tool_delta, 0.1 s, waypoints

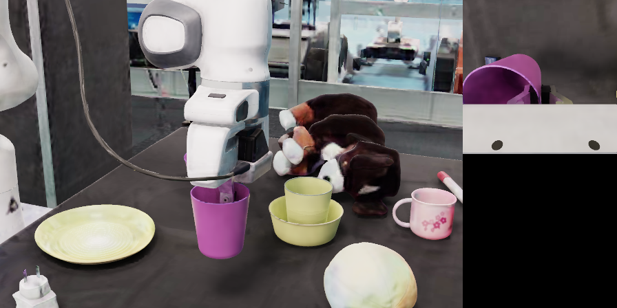R -1 343 785, -5 99 -11, 36 12 92, 2. Camera 482, 0 34 94, 100 0 0

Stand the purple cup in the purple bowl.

R514537496500500499498
